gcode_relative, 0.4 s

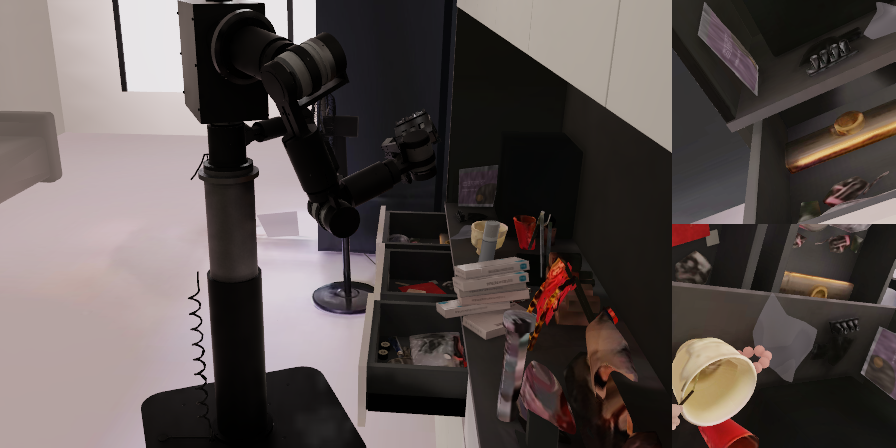R 503 -88 304, 41 8 -91, -78 -49 -39, 114, tips -111 -40 144, -161 -173 131, -136 -195 131, -109 -214 123. L 483 415 120, 91 29 -30, 29 -96 -4, 114, tips -112 41 144, -161 174 130, -136 196 130, -109 215 121. Base. Camera -335 -1794 821, 31 89 -34, 94 -33 0

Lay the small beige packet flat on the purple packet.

M100 (base) 19.9 -3.9 1.4
